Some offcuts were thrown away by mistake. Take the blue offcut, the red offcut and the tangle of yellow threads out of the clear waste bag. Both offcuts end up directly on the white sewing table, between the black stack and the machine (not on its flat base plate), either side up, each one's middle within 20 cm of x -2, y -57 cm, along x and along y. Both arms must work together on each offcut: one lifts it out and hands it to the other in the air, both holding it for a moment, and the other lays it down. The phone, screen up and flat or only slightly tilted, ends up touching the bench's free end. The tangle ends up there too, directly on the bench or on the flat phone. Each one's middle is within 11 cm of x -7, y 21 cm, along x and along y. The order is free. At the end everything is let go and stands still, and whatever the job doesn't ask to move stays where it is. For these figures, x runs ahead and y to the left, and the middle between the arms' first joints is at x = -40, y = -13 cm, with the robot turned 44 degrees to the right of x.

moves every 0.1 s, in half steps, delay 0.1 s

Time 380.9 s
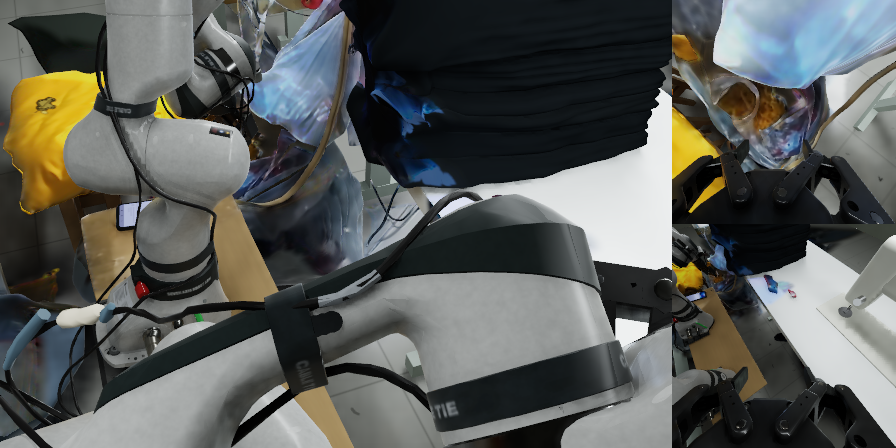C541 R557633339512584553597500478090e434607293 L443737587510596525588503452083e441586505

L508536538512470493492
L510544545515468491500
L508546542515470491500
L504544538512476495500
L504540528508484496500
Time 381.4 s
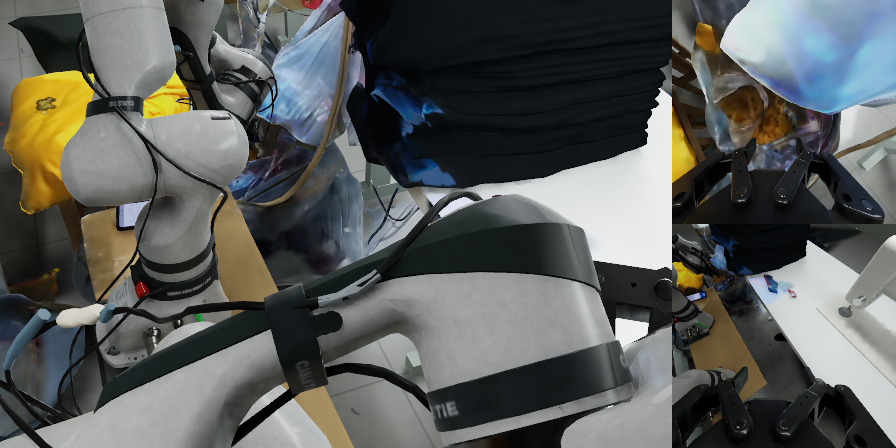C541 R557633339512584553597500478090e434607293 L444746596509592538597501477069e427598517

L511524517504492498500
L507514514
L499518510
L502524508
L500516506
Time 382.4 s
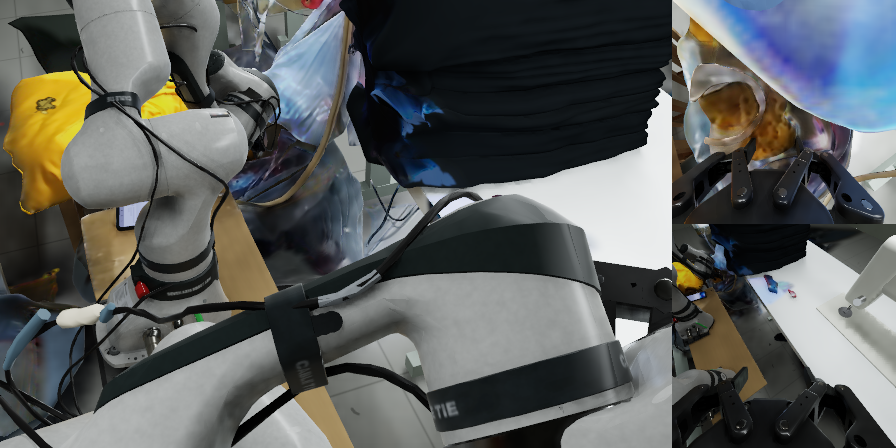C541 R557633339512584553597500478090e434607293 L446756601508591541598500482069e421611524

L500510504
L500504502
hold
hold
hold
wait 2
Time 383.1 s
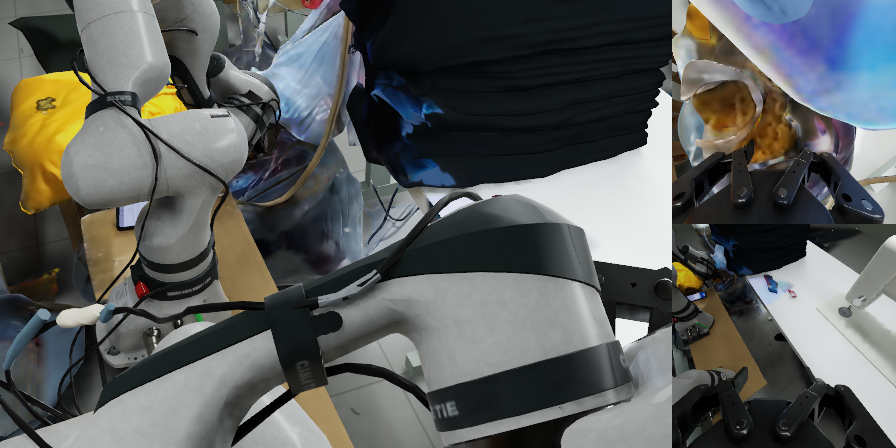C541 R557633339512584553597500478090e434607293 L446758601507591541598500482069e421613525

hold
hold
L500502500500500500460
L500502500500500500460
L500502500500500500460
L500502500500500500460
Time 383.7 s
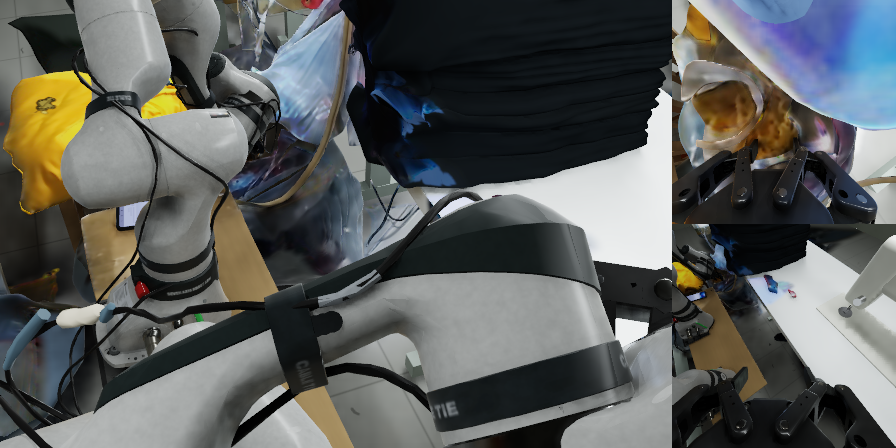C541 R557633339512584553597500478090e434607293 L446758601507591541598500482056e421613525

L500502500500500500460
L500502500500500500460
L500502500500500500460
hold
L500490496
L499480490
L495456480
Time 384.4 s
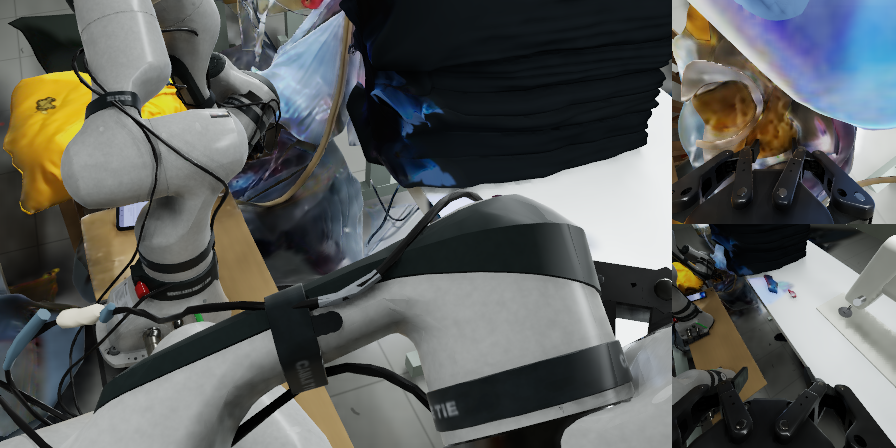C541 R557633339512584553597500478090e434607293 L446757601507591541598500482054e421611524

L494436472
L496424460
L499424450496504500490
L503430438488514505490e590394425
L503444440483520509490
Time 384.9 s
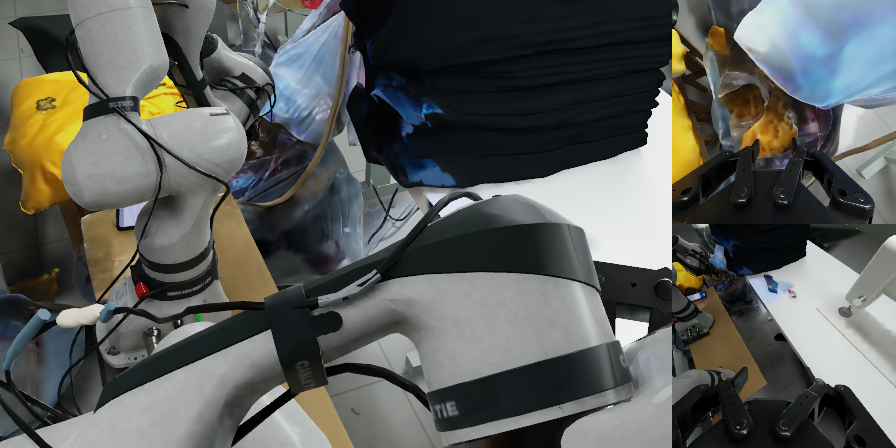C541 R557633339512584553597500478090e434607293 L444742592507592539598501479054e424597514

L510454460488514507490
L508470464488512507490
L496484468488512507490
L502464458485516509490
L506468464490512505490
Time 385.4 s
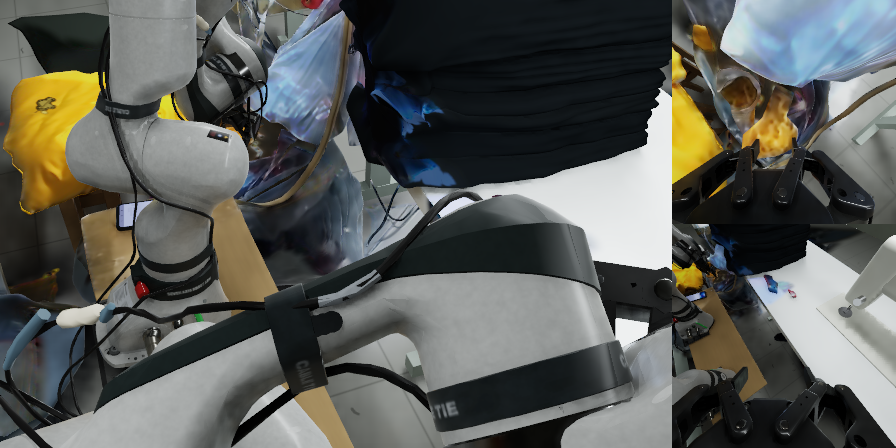C541 R557633339512584553597500478090e434607293 L446733582506596527593505464054e447582499

L501466450486516507490
L495460442481528511490
L492452427481528509490
L484458431488526503490
L477476441492522502490
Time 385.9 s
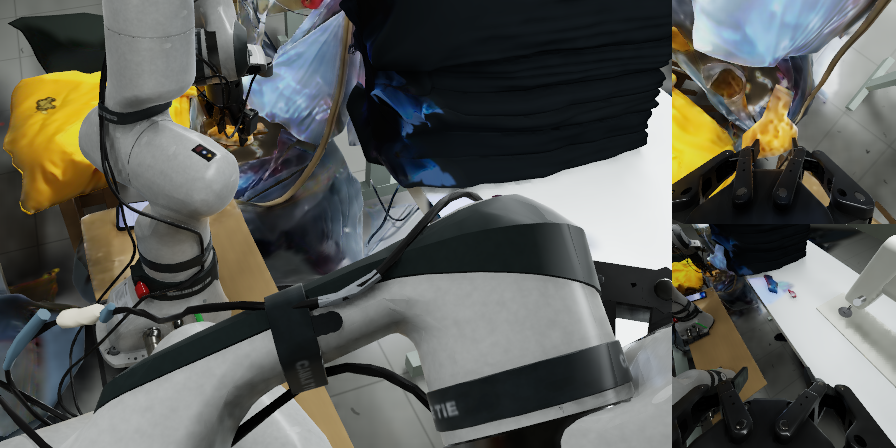C541 R557633339512584553597500478090e434607293 L445723569502599513583505444054e447573483

L477480445494520500490
L469480444496522496490
L459484440498524494490
L459488442502522492490
L459494446505520490490
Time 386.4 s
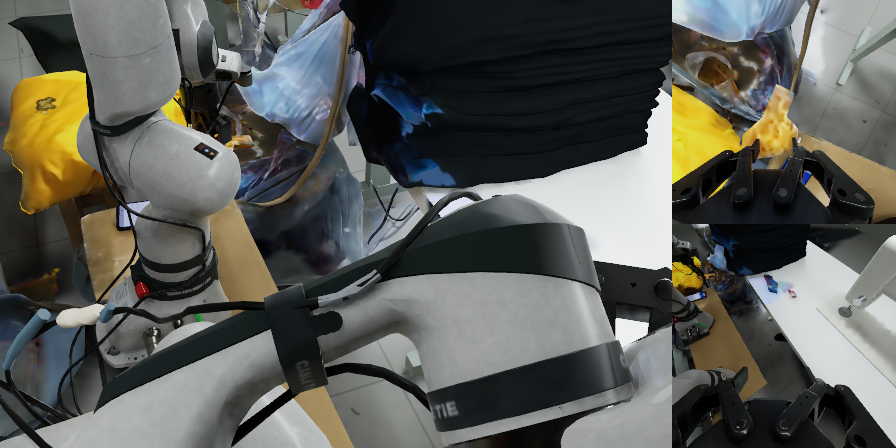C541 R557633339512584553597500478090e434607293 L436719554506599509569502428054e435569469

L455496447505520490490
L455496447505520488490
L457496450505520488490
L455498449505518488490
L453498449505518488490
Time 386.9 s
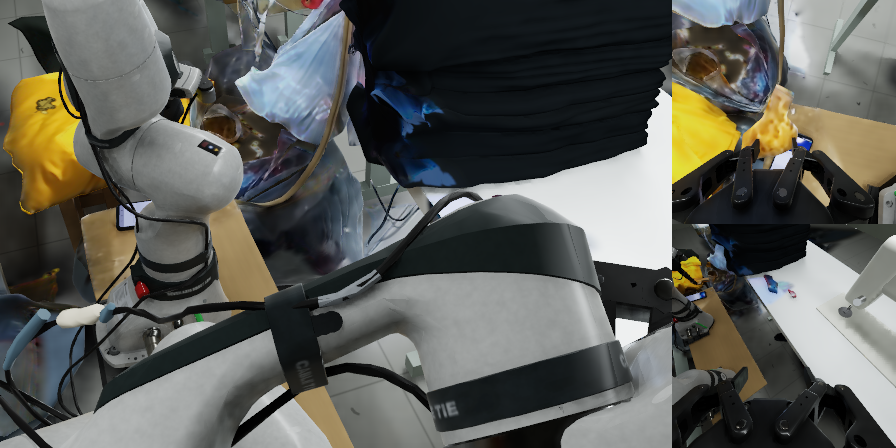C541 R557633339512584553597500478090e434607293 L424718541516598510555499417053e424569456

L455498449505520486490
L457498452505518486490e461514440
L458506454507518488490e465514452
L464512458505518490490
L474514469504514492490
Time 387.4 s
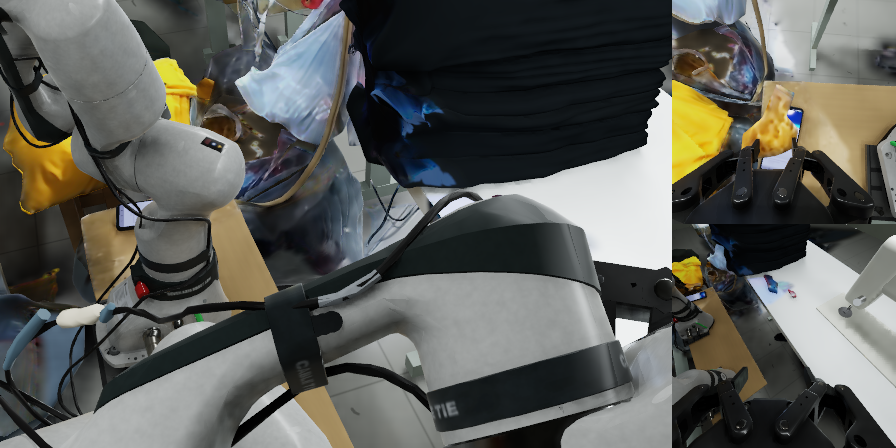C541 R557633339512584553597500478090e434607293 L411719528528596510540498408053e416571444

L485520485502508494490
L494528494
L496532496
L500518498500502500490
L502512500
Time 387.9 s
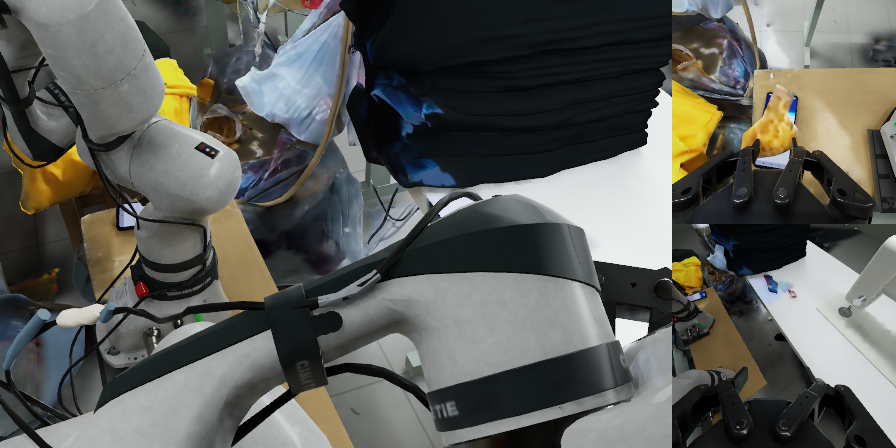C541 R557633339512584553597500478090e434607293 L408725524531595510535498406053e413571449

L502512502
L504518502
L504516500
L504514500
L502514500
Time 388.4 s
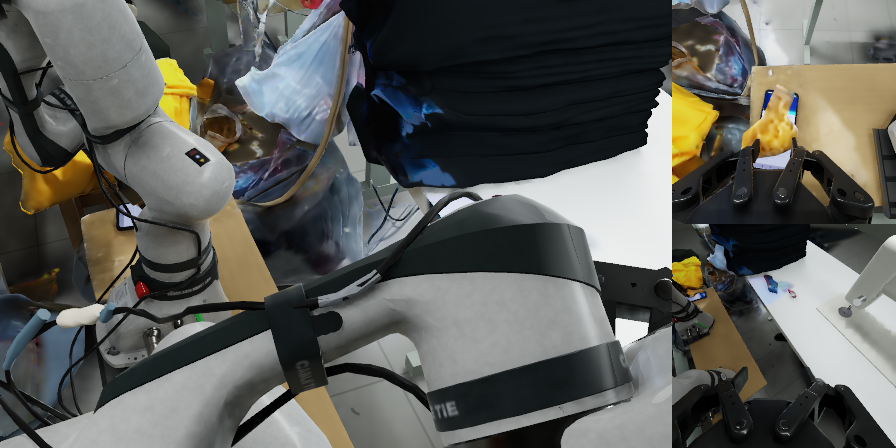C541 R557633339512584553597500478090e434607293 L408729524531595510535498406053e412572454

L504510502
L504504500
L504502498
hold
L504502498
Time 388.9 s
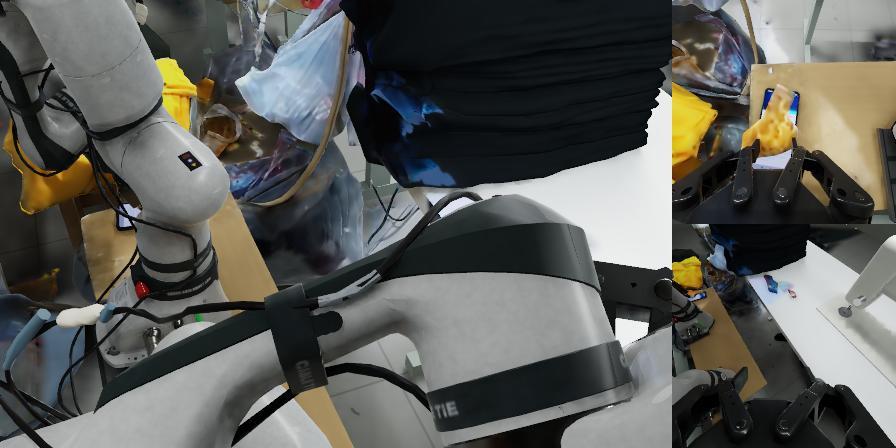C541 R557633339512584553597500478090e434607293 L407730524531595510535498406053e411572456

L504500500
hold
hold
hold
L502500500502500498537
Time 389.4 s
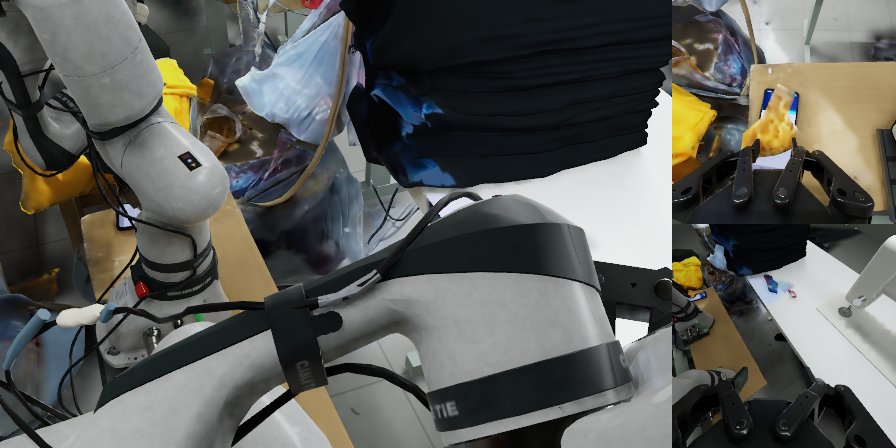C541 R557633339512584553597500478090e434607293 L408730524531594510535498406053e411572456

L502500500502500498537
L500500500500500500537
L500500500500500500530
L498500500500500500521
L498500500500500500512
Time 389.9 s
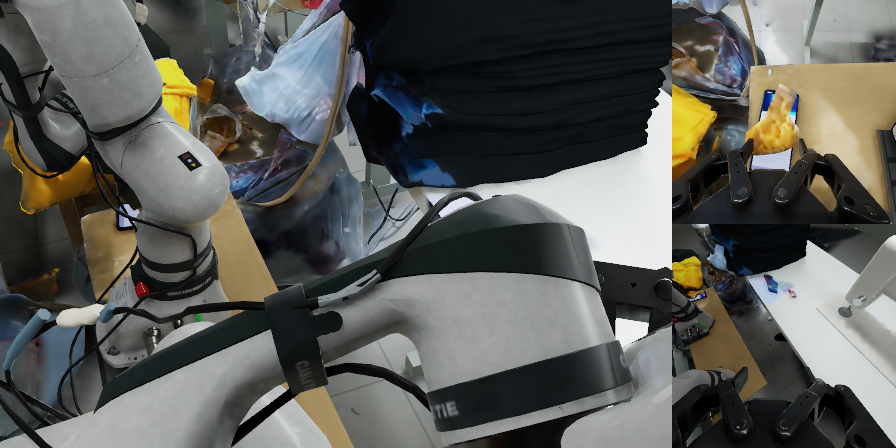C541 R557633339512584553597500478090e434607293 L408730524532594510535499406081e410572456

hold
hold
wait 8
L496484498
L492468498
L488448495
